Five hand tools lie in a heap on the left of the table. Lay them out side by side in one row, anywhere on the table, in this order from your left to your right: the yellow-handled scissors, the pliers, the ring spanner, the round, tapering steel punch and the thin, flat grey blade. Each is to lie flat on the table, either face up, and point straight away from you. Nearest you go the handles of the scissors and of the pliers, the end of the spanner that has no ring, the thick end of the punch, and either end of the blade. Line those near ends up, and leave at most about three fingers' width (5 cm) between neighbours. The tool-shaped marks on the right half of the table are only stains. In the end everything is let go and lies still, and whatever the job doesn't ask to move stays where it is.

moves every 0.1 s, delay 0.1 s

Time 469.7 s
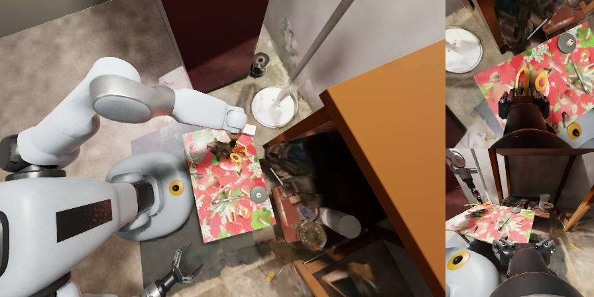C581 R467694157571558539549499413102e324654127 L511710289508598484476486404046e438577297

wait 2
L498500496500508500490
L495501491501516499490
L496501489501518498490
L494501487501519499490
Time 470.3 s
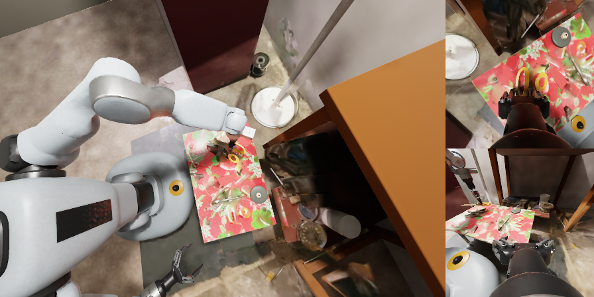C581 R467694157571558539549499413102e324654127 L509711286506598483459487410046e439576296

L494501489501519499490
L495501489501519499490
L495501490501518499490e499501503
L495501490501518499490e498502506
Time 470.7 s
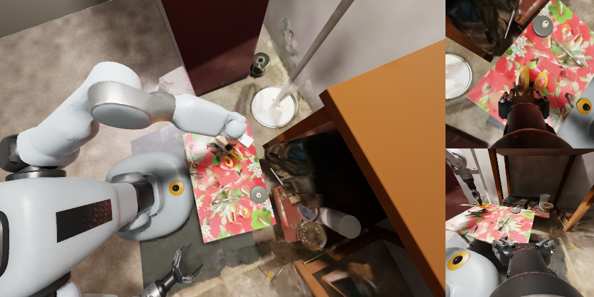C581 R467694157571558539549499413102e324654127 L507711284503599485435491425046e439575293

L495501485499519499490
L494502485499519499490
L494502487499519499490e499503506
L494501490500519499490e497505511
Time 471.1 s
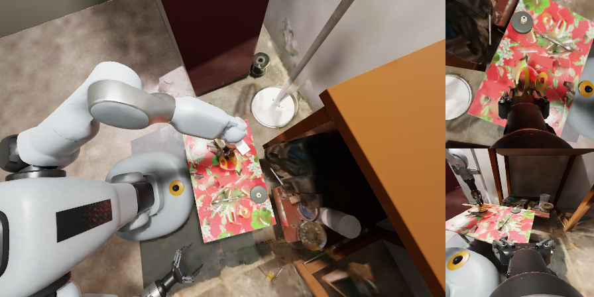C581 R467694157571558539549499413102e324654127 L504711280500599485416492447046e439576294

L495501485498518498490
L494502484498519499490
L493502487500519499490
L495501488500518499490e498507510
